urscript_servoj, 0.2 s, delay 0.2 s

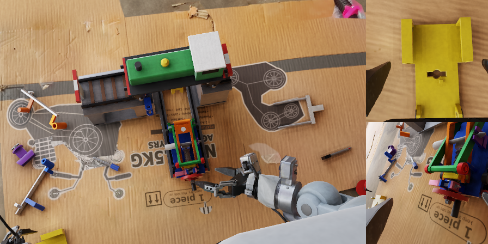R joints -74 46 -22 89 67 2 -15, 258 -28 105, 45 75 -48, 32 -64 -70, 101. L joints 55 -14 43 -74 -13 -24 25, 167 429 51, 4 -44 -90, -99 -10 0, 101. Camera 110 65 1206, 26 -6 -96, -22 -98 0
servoj([-1.2829, 0.8091, -0.3810, 1.5609, 1.1700, 0.0368, -0.2689]) # right
rq_move(2) # right
servoj([0.9641, -0.2477, 0.7592, -1.2862, -0.2216, -0.4218, 0.4429]) # left
rq_move(0) # left

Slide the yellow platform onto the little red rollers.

rq_move(1) # right
servoj([0.9660, -0.2744, 0.7618, -1.2662, -0.2162, -0.4263, 0.4365]) # left
rq_move(1) # left
